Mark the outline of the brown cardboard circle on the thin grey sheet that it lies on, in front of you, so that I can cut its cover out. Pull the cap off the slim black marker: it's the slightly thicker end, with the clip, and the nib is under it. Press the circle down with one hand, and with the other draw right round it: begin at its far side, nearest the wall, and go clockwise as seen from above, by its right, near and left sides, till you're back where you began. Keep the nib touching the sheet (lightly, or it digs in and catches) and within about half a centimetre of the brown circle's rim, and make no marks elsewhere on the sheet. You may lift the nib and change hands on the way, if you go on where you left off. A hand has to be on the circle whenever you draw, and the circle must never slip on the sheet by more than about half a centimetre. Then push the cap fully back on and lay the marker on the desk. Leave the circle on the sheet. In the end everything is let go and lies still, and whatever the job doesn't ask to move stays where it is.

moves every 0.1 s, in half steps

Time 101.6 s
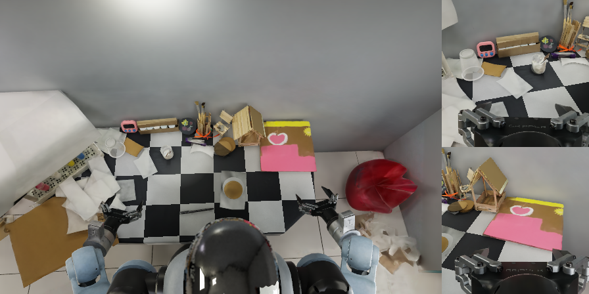C567 R586769319476559577596502528104e580728173 L418767312515562577598502480104e440730169

R482502498500492500485
R464504496502484500485
R423514487502470502473e563462495
R393522482500458502481e582458503
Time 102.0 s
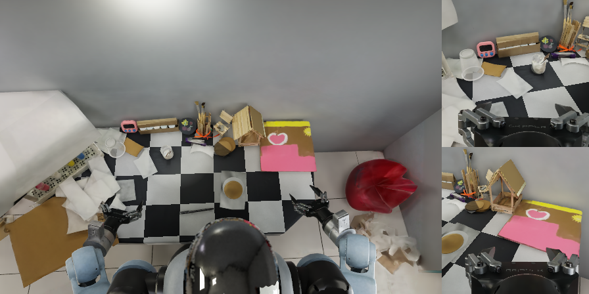C567 R574769319464557573590502543081e586725174 L418767312515562577598502480104e440730169

R376530476500452504472
R374532479502454504481
R374536479502454504473
R369536481502452502482
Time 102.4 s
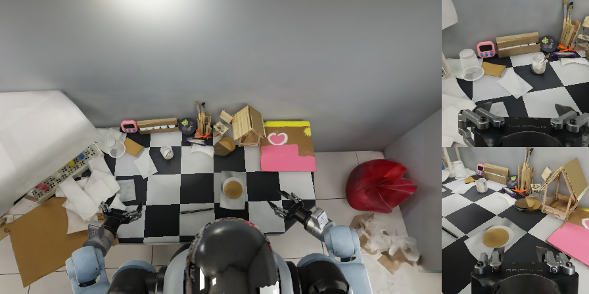C567 R548776315440556558571503570050e600725181 L418767312515562577598502480104e440730169

R371538481502452502476
R371534481502452504484
R373536481502454504490
R373536483502454502500
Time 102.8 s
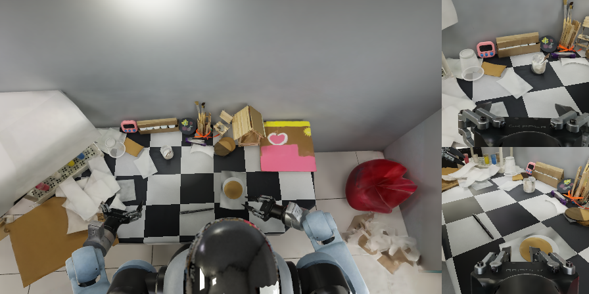C567 R522783311423554535543503590031e609734199 L418767312515562577598502480104e440730169

R371536481502452502500
R375536484504452504500
R389538487504452504500
R401538489502454502500
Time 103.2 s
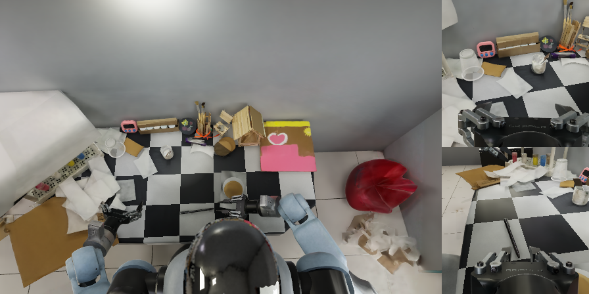C567 R497790307415551508510502599030e608746222 L418767312515562577598502480104e440730169

R422532493502460500500
R438526495502466502500
R462520500502478502500
R476514501500486500500
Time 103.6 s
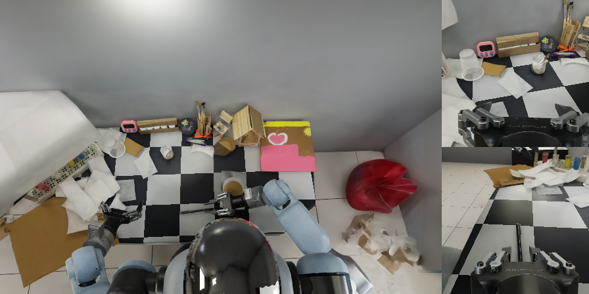C567 R485794306414550491489500599030e603753237 L418767312515562577598502480104e440730169

R490508499500494498500
R496502502
hold
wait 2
R494502499
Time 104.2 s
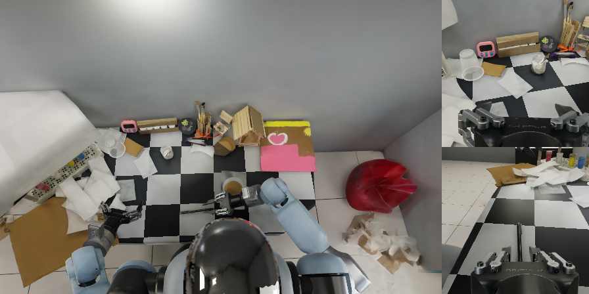C567 R485795306415551489488500599030e602753239 L418767312515562577598502480104e440730169

R490504497
R488506497
R492508499500500502495
R492510499500500500495
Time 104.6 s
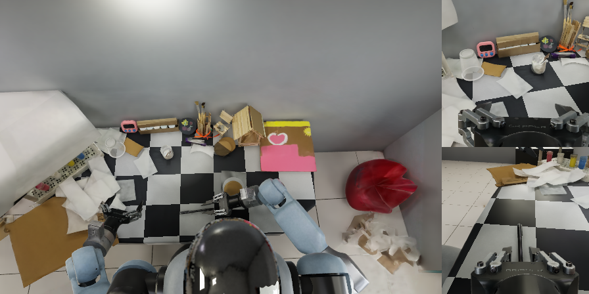C567 R483796305414551489488500599028e601754239 L418767312515562577598502480104e440730169

R492512499
R492510499
R498512502
R500512502
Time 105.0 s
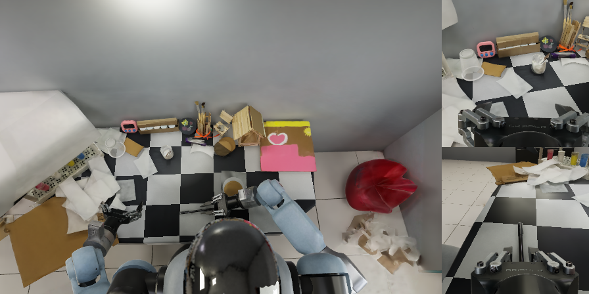C567 R482798305415551489488500599026e600754239 L418767312515562577598502480104e440730169

R500512502
R498514500
R500514500
R500514500
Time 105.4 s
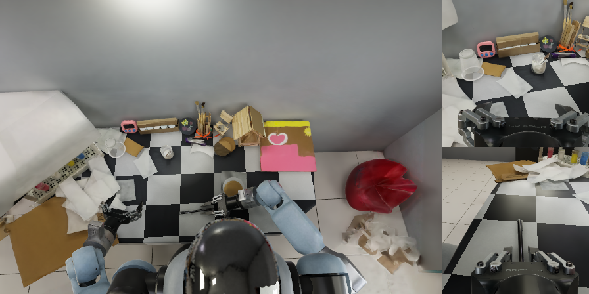C567 R482800305415551489488500599026e599755239 L418767312515562577598502480104e440730169

R500514500
R500514500
R500518500
R500500500500500500500
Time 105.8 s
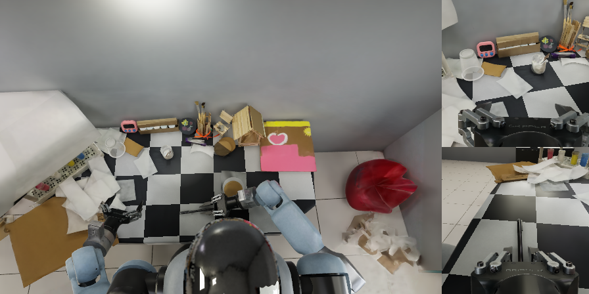C567 R481800305414550490487499599026e599755239 L418767312515562577598502480104e440730169

R500500500
hold
hold
R500502500500500500474
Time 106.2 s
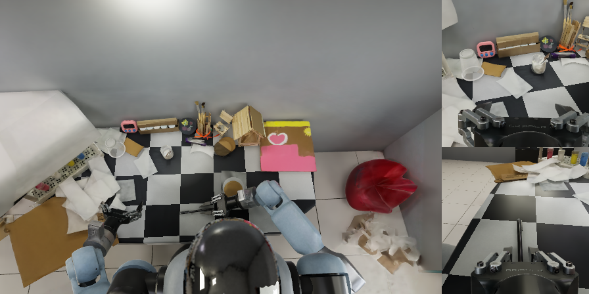C567 R481800305414550490487499599021e599755239 L418767312515562577598502480104e440730169

R500502500500500500474
R500500500500500500483
R500500500500500500493
R500500500500500500493
R500500500500500500493
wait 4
R500492500 L510500501500506500489
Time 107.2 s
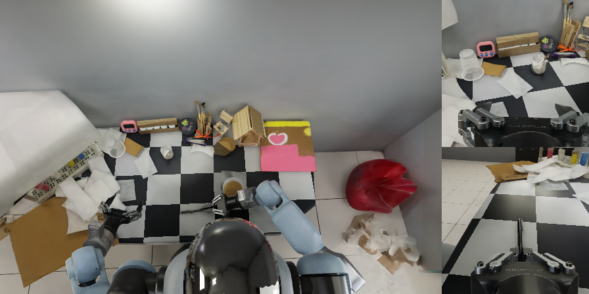C567 R481800305414550490487499599007e599755239 L418767312515562577598502479103e438730169

R500484500502500500493 L522500503500512500489
R507460505514500502493 L547500508498528502481e422468499
R517444510524502503493 L567502510498540502487e392464508
R530430518538502504493 L595504511496548504481
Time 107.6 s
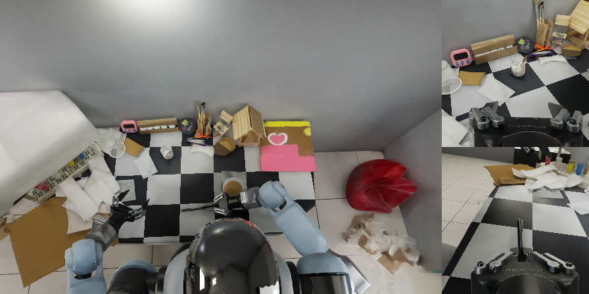C567 R483792307414550496488487598007e603752236 L429767314531563572591502459082e424726172

R540426521548502506493 L615504513496550504487
R553432526552504506493 L635498520498552502481
R559438529552504506493 L644496523498552502487
R565454532550504504493 L648496523498552502481e377506627
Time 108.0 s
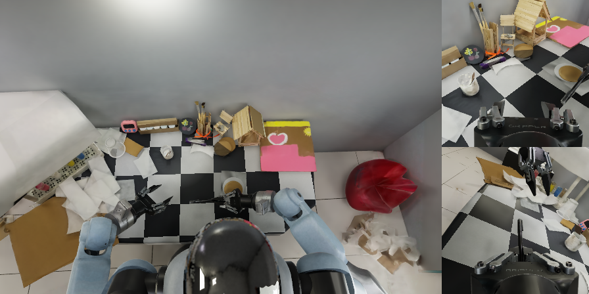C567 R494779314412544516492452587007e612744226 L456767318553565555571502429060e404727187

R565462532550504504493 L648494523498554502487e379504655
R565478530550504504493 L637500518496554504481
R565486530550504504493 L627498519498552504488
R565498530548504504493 L609500519500552504483
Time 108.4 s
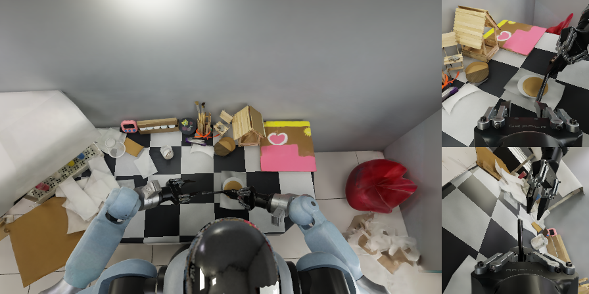C567 R506773320411532533495423563007e616738216 L484766320568567530539501408039e387730220

R563504529548504504493 L594504519500552502488e482514673
R553508526548506506493 L576508519498548502492e501510651
R548508524546506505493e490498479 L563514515498542504500
R538508519538506504493e508490497 L545512515500526502500
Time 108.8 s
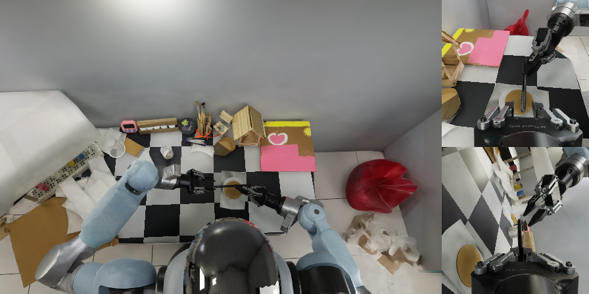C567 R516772326412515544500405532007e612738209 L499768323573568506508500400030e387733247

R531508510532502502493 L529510509500514502500
R518506504520500502493 L514510504500506502500
R515504508512502501493e524486517 L508504501
R509500507508502501493e530482520 L502504500
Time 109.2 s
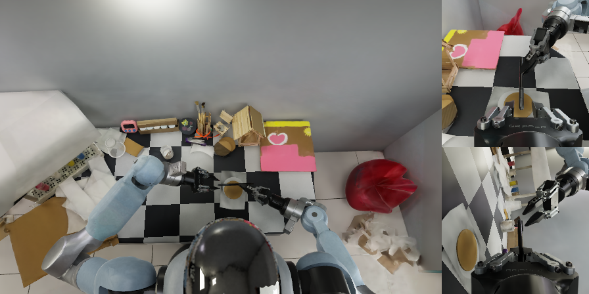C567 R520772327412507547501402518007e614737209 L501770323572569503504500400030e389734252

R502504500 Le494492503
Le494492503
hold
hold
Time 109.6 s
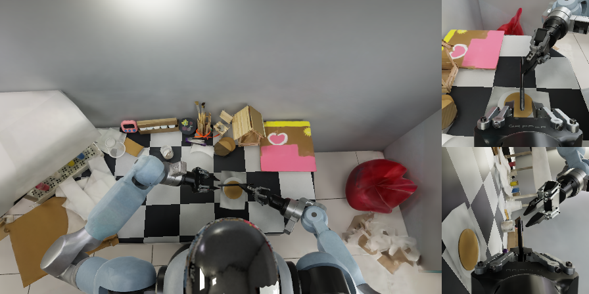C567 R520773326412507547501402517007e615736210 L502770323572569503504500400030e388733253

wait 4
L506506501
L512512501
L518518500500500498494
L518518500500500500494
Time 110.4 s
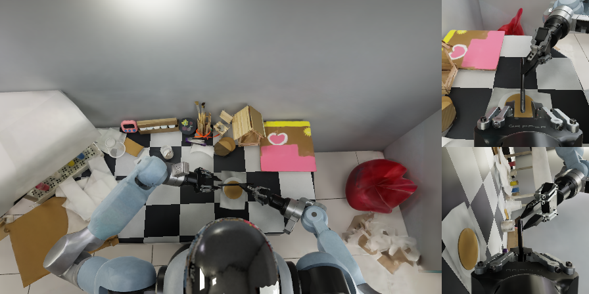C567 R520772327412507547501402517007e615736211 L504772324573569503504501400027e390735253

L516518500
L516512502
L512510501e499496510
L508508501e495492509
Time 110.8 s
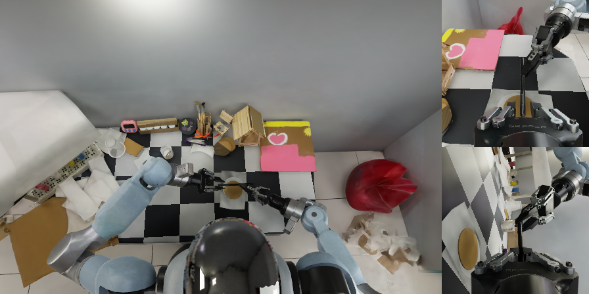C567 R520772327412507547501402517007e615736211 L507775324572569503504500400024e391736255

L504508500500502500493
L506508501500500500493
L508508499500500500495
L510508499
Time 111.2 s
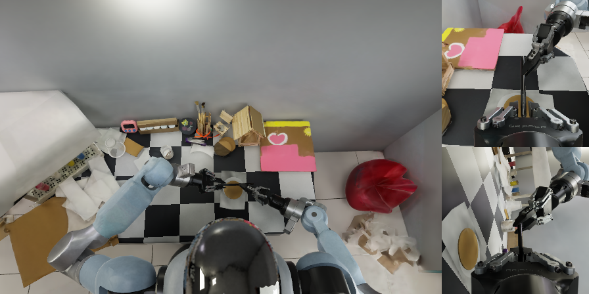C567 R520772327412507547501402517007e615736211 L508776324572569503504500400018e391736255

L506506499500500500482
L502502500500500500482
L500500500500500500490
L500500500500500500492
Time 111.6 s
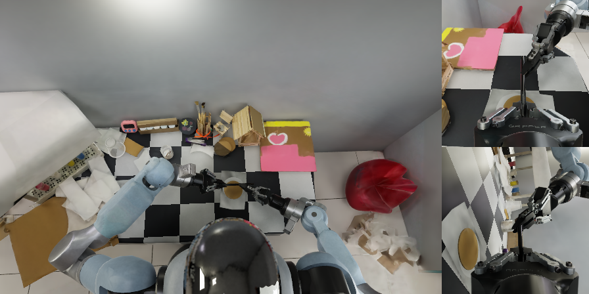C567 R520772327412507547501402517007e616736211 L508777324572569503504501400009e392736255

L500500498500500500492
L500500498500500500492
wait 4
R506500499 L498500500
R510500499 L496500500
R524502501e544466523 L490500499
R538502504e559452533 L484502502
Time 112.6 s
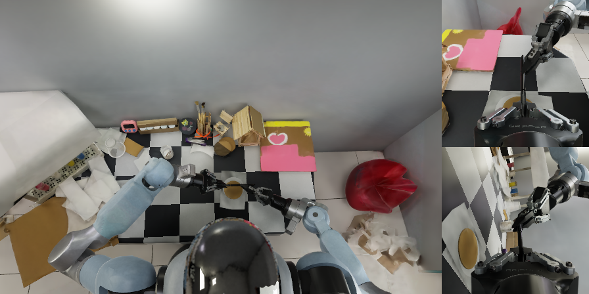C567 R523772326412507547502402517007e620732213 L508776324573569503504501400009e391736255

R554506506 L479504504
R552502502 L490502499
R554502504500500498493e547450528 L494504499498502500492e489486507
R548502506501498494493e554440538 L498504502e492486513
